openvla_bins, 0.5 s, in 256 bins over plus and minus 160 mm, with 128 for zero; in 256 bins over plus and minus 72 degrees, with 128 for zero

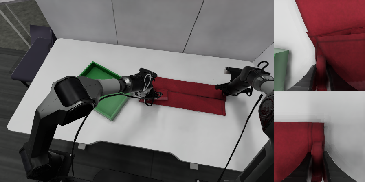R 445 10 777, 8 31 95, 98 14 -13, 12. L 32 14 770, 5 20 98, 92 36 -12, 12. Camera 708, 0 -48 -88

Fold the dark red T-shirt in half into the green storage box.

124 111 96 128 128 127 0 130 114 99 127 128 129 0
